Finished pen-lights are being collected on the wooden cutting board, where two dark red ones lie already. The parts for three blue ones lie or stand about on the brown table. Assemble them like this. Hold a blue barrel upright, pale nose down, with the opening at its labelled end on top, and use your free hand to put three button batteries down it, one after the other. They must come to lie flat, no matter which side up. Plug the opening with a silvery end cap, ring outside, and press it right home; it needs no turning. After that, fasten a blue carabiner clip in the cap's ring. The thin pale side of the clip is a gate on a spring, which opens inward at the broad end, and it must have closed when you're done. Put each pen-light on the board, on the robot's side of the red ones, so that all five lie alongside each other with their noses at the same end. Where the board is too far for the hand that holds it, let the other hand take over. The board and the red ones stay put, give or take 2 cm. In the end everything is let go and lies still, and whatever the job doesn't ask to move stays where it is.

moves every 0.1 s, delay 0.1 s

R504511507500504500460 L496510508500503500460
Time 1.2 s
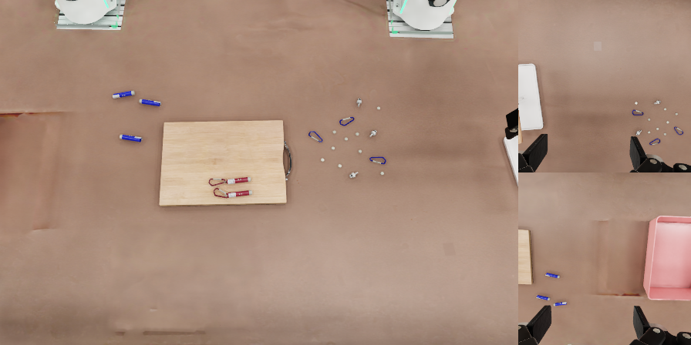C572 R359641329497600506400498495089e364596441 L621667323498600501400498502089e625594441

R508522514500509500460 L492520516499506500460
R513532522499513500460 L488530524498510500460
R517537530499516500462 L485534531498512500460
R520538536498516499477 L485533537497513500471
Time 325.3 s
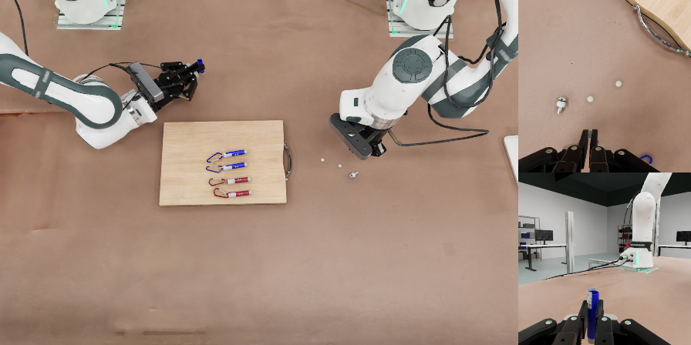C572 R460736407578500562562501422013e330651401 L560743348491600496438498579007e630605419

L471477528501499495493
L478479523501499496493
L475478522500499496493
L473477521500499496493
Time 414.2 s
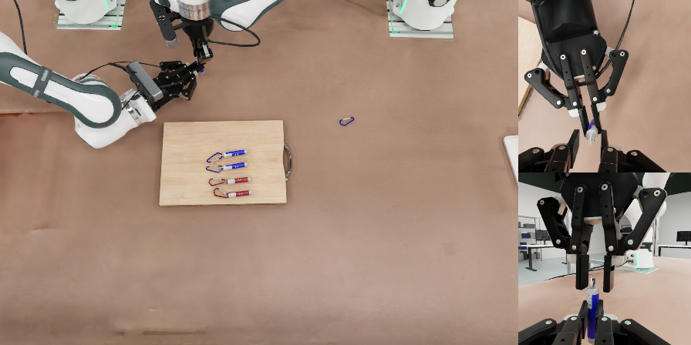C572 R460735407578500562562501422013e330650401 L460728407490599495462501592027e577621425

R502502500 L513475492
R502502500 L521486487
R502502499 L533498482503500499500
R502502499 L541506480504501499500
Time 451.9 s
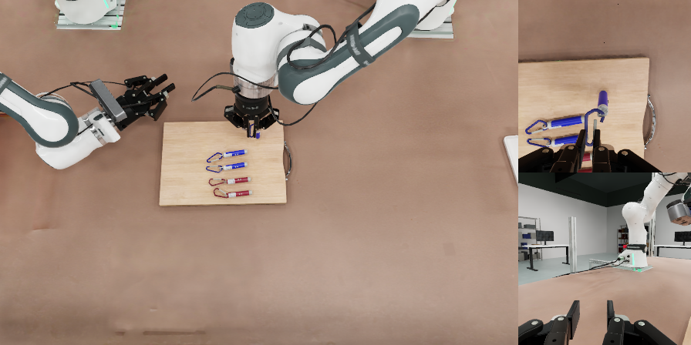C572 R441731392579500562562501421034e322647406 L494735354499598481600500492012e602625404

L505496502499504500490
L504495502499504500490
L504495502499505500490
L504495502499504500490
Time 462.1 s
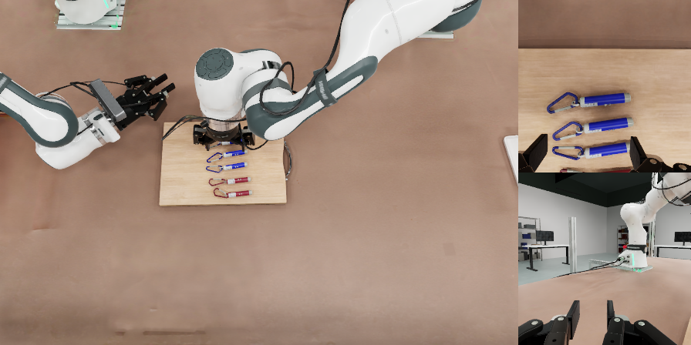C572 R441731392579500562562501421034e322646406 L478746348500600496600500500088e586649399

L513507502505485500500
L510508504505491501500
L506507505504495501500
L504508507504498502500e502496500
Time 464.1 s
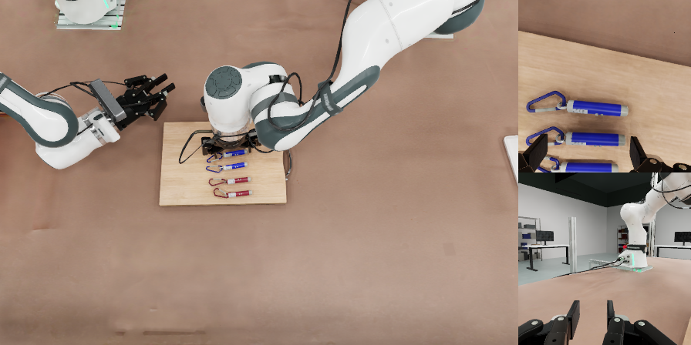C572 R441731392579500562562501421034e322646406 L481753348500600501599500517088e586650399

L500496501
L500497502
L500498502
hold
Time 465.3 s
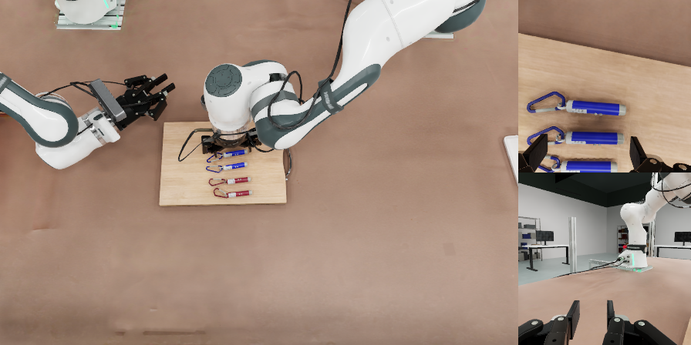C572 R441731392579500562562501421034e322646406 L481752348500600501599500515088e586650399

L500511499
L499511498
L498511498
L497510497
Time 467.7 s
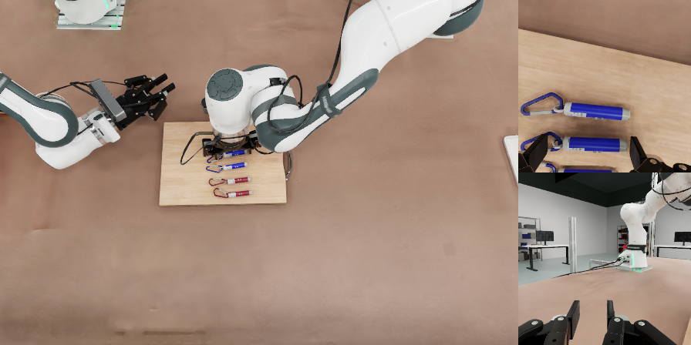C572 R441731392579500562562501421034e322646406 L481756348500600500599500517088e586652399

L501498500500500499476
L500499500500500500478
L504504503501500499490
L503504502501500500490
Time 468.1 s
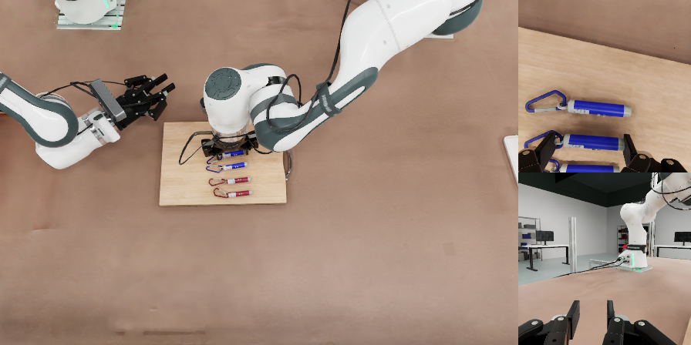C572 R441731392579500562562501421034e322646406 L481755348500600500598500518075e585651399

L503503502501500500490
L503503502
L502503502
L502503502
L503503502
L502501502501500500514
L501499501501500500514
L501498501501500500514
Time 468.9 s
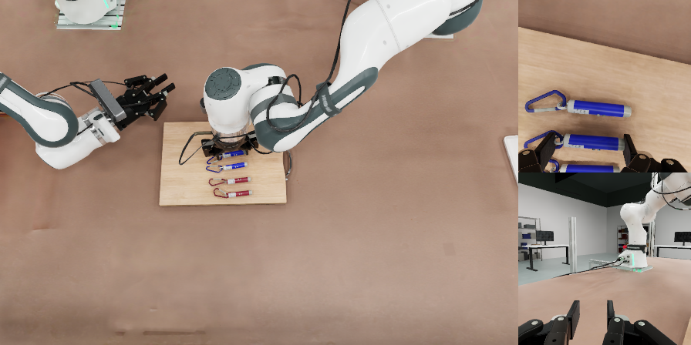C572 R441731392579500562562501421034e322646406 L481755348500600500598500518080e585651399

L500498501
L499486501
L499475500
L499455501
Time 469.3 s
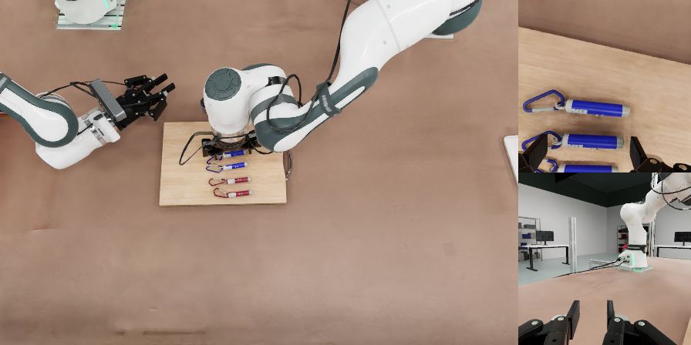C572 R441731392579500562562501421034e322646406 L481755347501600500598499518089e585651399

L500436502
L501432504
L503435506
L505450507
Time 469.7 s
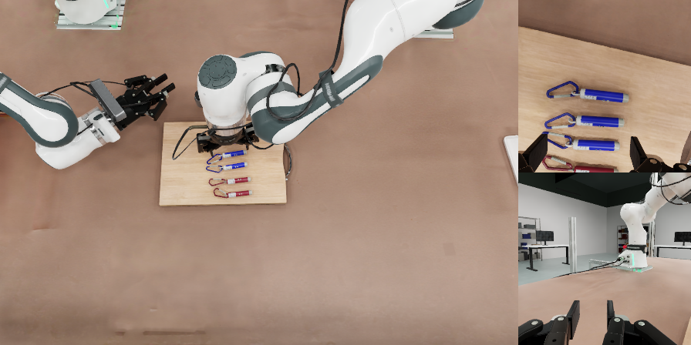C572 R441731392579500562562501421034e322646406 L480741346501600499598500519089e585647400

L505465508503502501500
L505480508503502501500
L504488509504502501500
L504492509504502501500
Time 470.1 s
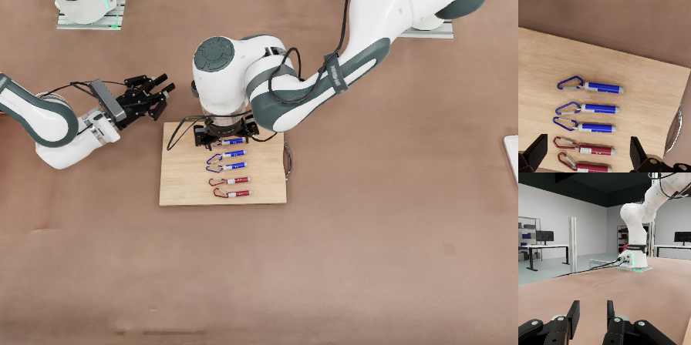C572 R441731392579500562562501421034e322646406 L480732345501600497598499519089e586642402

L504492509504502501500
L503492509504502501500
L503492508504502501500
L504492507503503501500
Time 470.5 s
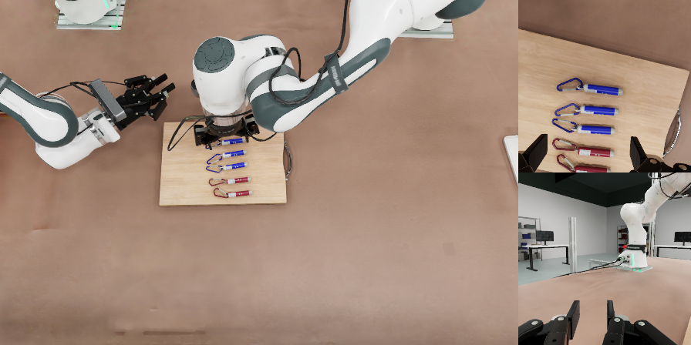C572 R441731392579500562562501421034e322646406 L480732346501600499598499520089e586642402

L504493504
L504495503
L503499503
L502501503
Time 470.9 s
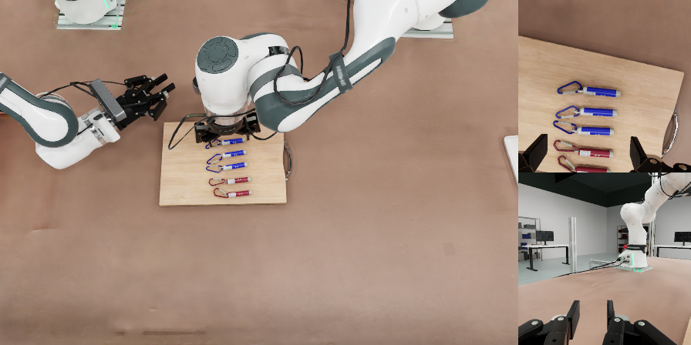C572 R441731392579500562562501421034e322646406 L481730347500600501598500518089e587641402

L500502502
hold
hold
L499500498
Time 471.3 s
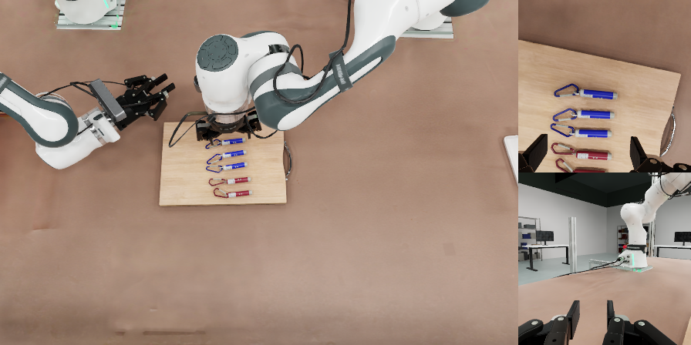C572 R441731392579500562562501421034e322646406 L481730348501600501599499517089e588640402

L499500498
L499500498
L499500498
L498500499
L498500499
L498500499
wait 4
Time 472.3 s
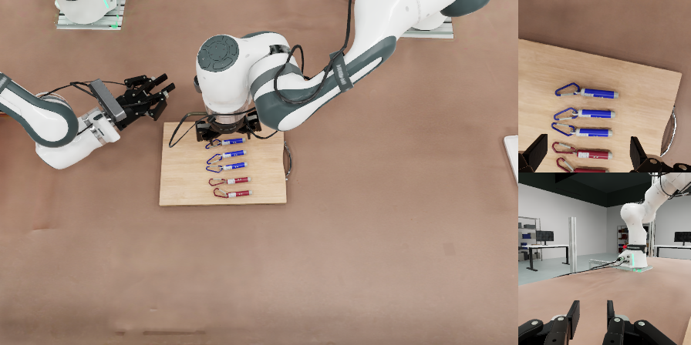C572 R441731392579500562562501421034e322646406 L481730348500600501599500517089e588640402

hold
hold
hold
hold
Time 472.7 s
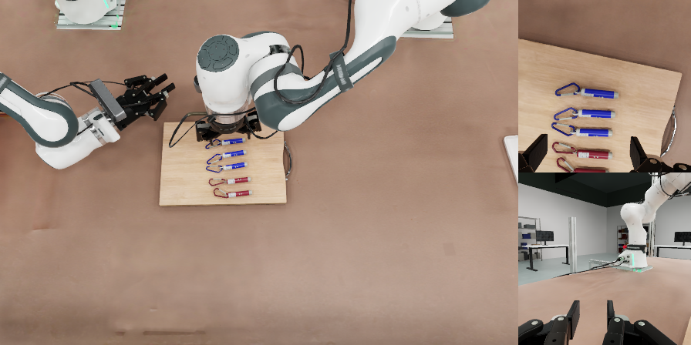C572 R441731392579500562562501421034e322646406 L481730348500600501599500517089e588640402

hold
hold
hold
hold
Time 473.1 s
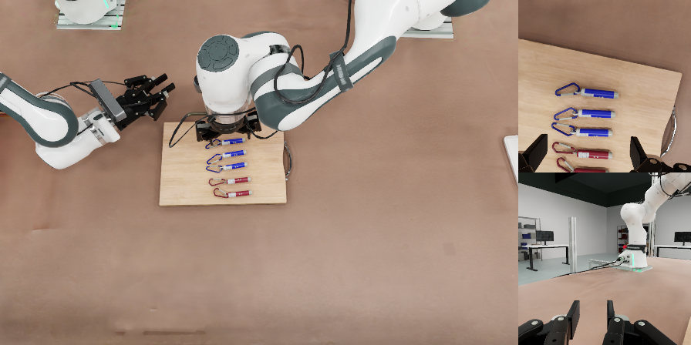C572 R441731392579500562562501421034e322646406 L481730348500600501599500517089e588640402

done
